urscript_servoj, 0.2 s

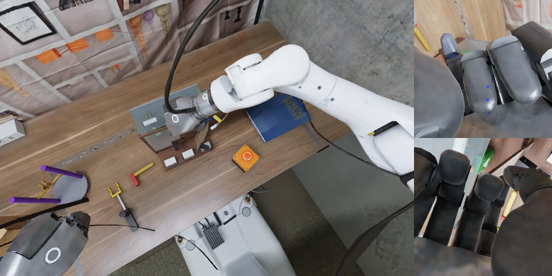R joints 11 -41 -59 -89 -42 50 39, 580 -36 230, 31 -15 -94, -47 -88 -1, 0, tips -37 -155 231, -40 -161 231, -11 -127 172, 11 -127 167, 23 -134 139. L joints 54 73 -25 -122 36 -61 -37, 454 296 335, 61 43 -67, 57 -82 -1, 30, tips -72 145 220, -72 185 221, -32 148 128, -13 151 125, 2 166 111. Camera 351 12 776, 29 -16 -94, -47 -88 0
servoj([0.1849, -0.7185, -1.0308, -1.5554, -0.7382, 0.8664, 0.6785]) # right
rq_move(255) # right
set_thumb([-0.037, -0.155, 0.231]) # right
set_index([-0.040, -0.161, 0.231]) # right
set_middle([-0.011, -0.127, 0.172]) # right
set_ring([0.011, -0.127, 0.167]) # right
set_little([0.023, -0.134, 0.139]) # right
servoj([0.9510, 1.2770, -0.4444, -2.1229, 0.6270, -1.0691, -0.6455]) # left
rq_move(174) # left
set_thumb([-0.072, 0.145, 0.220]) # left
set_index([-0.072, 0.185, 0.221]) # left
set_middle([-0.032, 0.148, 0.128]) # left
set_ring([-0.013, 0.151, 0.125]) # left
set_little([0.002, 0.166, 0.111]) # left

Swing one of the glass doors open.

servoj([0.1439, -0.7486, -1.0306, -1.6100, -0.7432, 0.8266, 0.6852]) # right
rq_move(168) # left
set_index([-0.071, 0.184, 0.221]) # left
